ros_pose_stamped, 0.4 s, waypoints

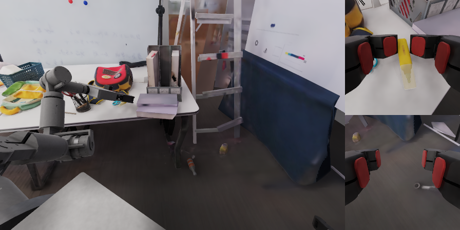R 715 -412 -212, 77 -1 -64, -1 -100 0, 106. L 768 740 57, 84 -4 -54, -5 -100 0, 3. Base. Head 31 35. Camera 123 27 569, 70 42 -57, 51 -86 0
right_pose: {position: {x: 0.7149, y: -0.4123, z: -0.2121}, orientation: {x: 0.907, y: -0.004, z: 0.422, w: 0.003}}
right_gripper: {position: 0.1060}
left_pose: {position: {x: 0.7680, y: 0.7399, z: 0.0573}, orientation: {x: 0.877, y: -0.023, z: 0.480, w: 0.011}}
left_gripper: {position: 0.0027}
base: {forward: 0.0000, left: 0.0000, turn_left: 0.000}
head: {pan: 0.542, tilt: 0.618}

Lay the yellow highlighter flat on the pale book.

right_pose: {position: {x: 0.7149, y: -0.4121, z: -0.2113}, orientation: {x: 0.907, y: -0.006, z: 0.422, w: 0.000}}
left_pose: {position: {x: 0.7797, y: 0.7399, z: 0.0893}, orientation: {x: 0.874, y: -0.025, z: 0.486, w: 0.006}}
left_gripper: {position: 0.0000}
base: {forward: 0.0000, left: 0.0000, turn_left: 0.001}
head: {pan: 0.540, tilt: 0.618}
